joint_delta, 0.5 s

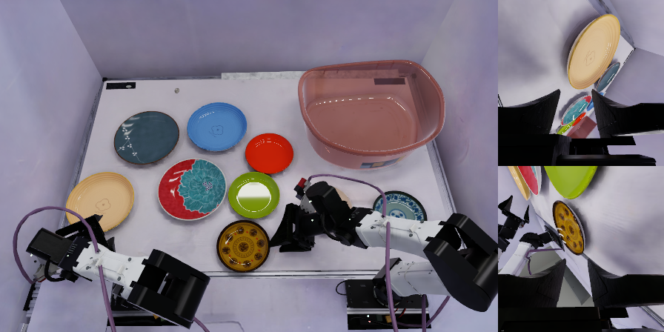R joints 44 74 22 5 -31 62, 120 -31 59, 8 77 -63, -7 -63 -78, 44. L joints 69 48 22 -32 27 -55, 162 441 71, 59 29 -75, 68 33 66, 66. Camera -171 20 961, 51 2 -86, 0 -100 -3

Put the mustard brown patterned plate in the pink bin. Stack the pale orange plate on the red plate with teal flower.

R582703535702565570486 L389688433788435396464
